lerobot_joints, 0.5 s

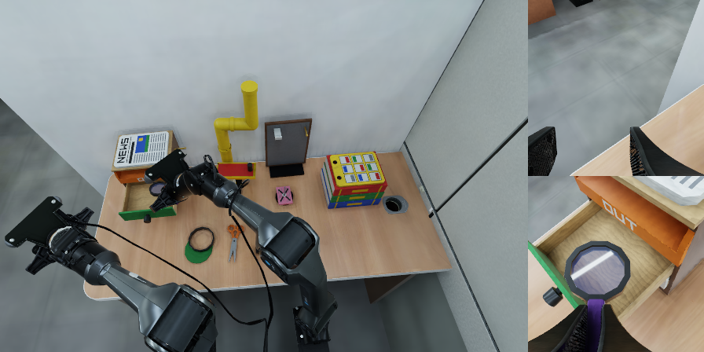R joints 40 103 -87 19 41 -12, 322 218 196, 30 58 -76, 75 -63 -19, 11. L joints 55 69 -56 2 32 -2, 195 454 250, 42 64 -64, 84 -55 1, 53. Camera -118 -34 916, 55 -2 -83, -7 -100 -2
{"right_j1.pos": 40.4, "right_j2.pos": 103.5, "right_j3.pos": -86.8, "right_j4.pos": 19.1, "right_j5.pos": 40.9, "right_j6.pos": -12.3, "right_grip.pos": 12, "left_j1.pos": 54.5, "left_j2.pos": 68.7, "left_j3.pos": -55.7, "left_j4.pos": 1.8, "left_j5.pos": 32.0, "left_j6.pos": -2.4, "left_grip.pos": 53}

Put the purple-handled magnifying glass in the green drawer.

{"right_j1.pos": 40.1, "right_j2.pos": 111.7, "right_j3.pos": -98.1, "right_j4.pos": 28.1, "right_j5.pos": 46.5, "right_j6.pos": -23.7, "right_grip.pos": 5, "left_j1.pos": 54.5, "left_j2.pos": 68.7, "left_j3.pos": -55.7, "left_j4.pos": 1.8, "left_j5.pos": 32.0, "left_j6.pos": -2.4, "left_grip.pos": 53}
